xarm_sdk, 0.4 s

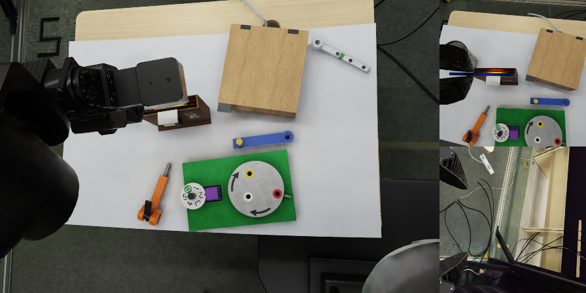R 486 -335 195, 79 22 -57, 27 -96 0, 92. L 272 448 319, 18 1 -98, -97 -14 -18, 5. Camera 147 216 865, 10 17 -98, 3 -99 -17
right.set_servo_cartesian([486.0, -335.2, 195.2, -179.8, -55.3, 15.6])
right.set_gripper_position(850)
left.set_servo_cartesian([271.8, 447.8, 319.3, -169.6, -1.1, -82.2])
left.set_gripper_position(46)

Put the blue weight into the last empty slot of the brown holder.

left.set_servo_cartesian([298.8, 459.2, 320.2, -179.9, 0.1, -82.0])
left.set_gripper_position(0)
